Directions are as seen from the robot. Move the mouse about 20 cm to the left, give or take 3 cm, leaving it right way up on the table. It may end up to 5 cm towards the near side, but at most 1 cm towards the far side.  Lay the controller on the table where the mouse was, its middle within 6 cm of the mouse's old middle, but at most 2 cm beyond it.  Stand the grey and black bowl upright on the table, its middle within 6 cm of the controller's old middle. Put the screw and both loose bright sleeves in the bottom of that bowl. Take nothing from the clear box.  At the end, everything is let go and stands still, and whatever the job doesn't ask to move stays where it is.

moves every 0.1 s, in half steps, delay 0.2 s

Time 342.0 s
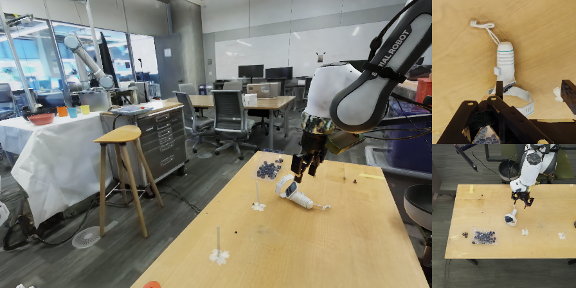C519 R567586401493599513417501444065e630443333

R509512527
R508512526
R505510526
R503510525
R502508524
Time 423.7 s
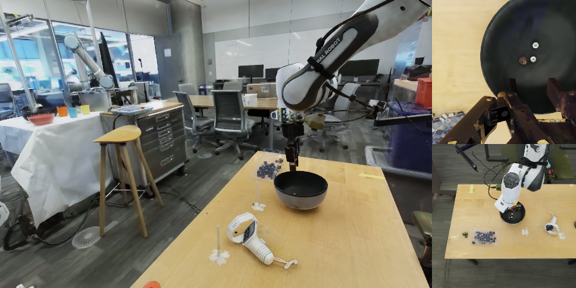C519 R566583422509599493451499413042e622455347

R520496487499500492500
R520500487499500492500
R519500489499500492500
R516498492500500493500
R511496496
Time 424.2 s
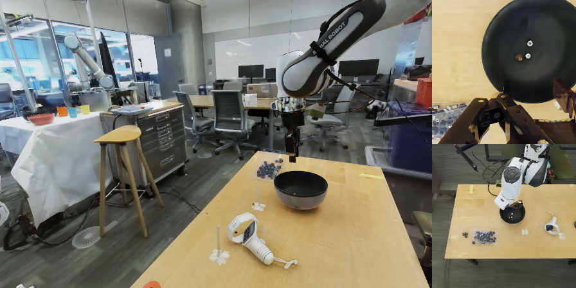C519 R566577421510599493451498413050e624452344

R507496498
R504494498
R502494497
R501494498
R501494498
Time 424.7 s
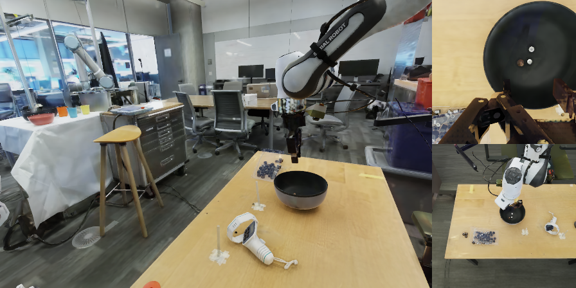C519 R568578421513599493452500412050e624452344

R501496498
hold
hold
hold
hold
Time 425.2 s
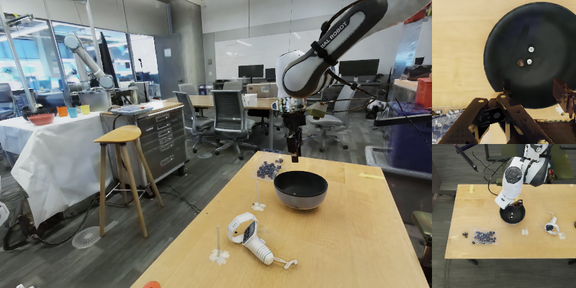C519 R568577421513599493451500413050e624452344

hold
hold
hold
hold
hold
